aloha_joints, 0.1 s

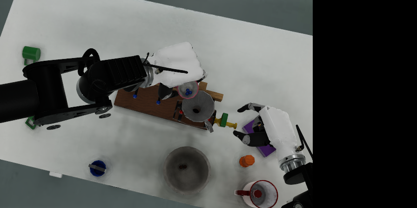R joints 46 -50 9 97 -65 -22 -8, 413 -142 145, -2 93 -37, 100 5 6, 45, tips -57 128 164, -65 192 181, -59 123 127, -78 125 114, -99 131 105. L joints -86 23 -6 -85 89 -20 8, 440 1 228, -11 -24 -96, 73 -68 9, 45, tips 5 111 197, 5 189 200, 20 129 150, 41 136 144, 62 141 138. Camera 199 -2 1002, 23 7 -97, 28 -96 0
[-1.502, 0.398, -0.102, -1.476, 1.558, -0.345, 0.131, 0.72, 0.005, 0.111, 0.197, 0.005, 0.189, 0.200, 0.020, 0.129, 0.150, 0.041, 0.136, 0.144, 0.062, 0.141, 0.138, 0.804, -0.873, 0.155, 1.696, -1.135, -0.389, -0.145, 0.66, -0.057, 0.128, 0.164, -0.065, 0.192, 0.181, -0.059, 0.123, 0.127, -0.078, 0.125, 0.114, -0.099, 0.131, 0.105]

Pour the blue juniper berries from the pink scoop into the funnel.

[-1.514, 0.338, -0.095, -1.453, 1.573, -0.344, 0.167, 0.00, 0.005, 0.111, 0.197, 0.005, 0.189, 0.200, 0.020, 0.129, 0.150, 0.041, 0.136, 0.144, 0.062, 0.141, 0.138, 0.804, -0.873, 0.155, 1.696, -1.135, -0.389, -0.145, 0.74, -0.057, 0.129, 0.164, -0.065, 0.191, 0.181, -0.059, 0.123, 0.127, -0.078, 0.125, 0.114, -0.099, 0.131, 0.105]
